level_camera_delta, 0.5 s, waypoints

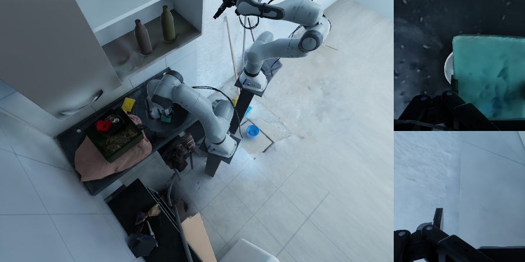R 135 890 1221, -45 85 26, -48 1 -88, 87. L -264 1491 770, 2 100 1, 100 -2 -9, 66. Camera 1307, 0 92 39, 100 0 0

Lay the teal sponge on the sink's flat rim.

L587308488497500501459
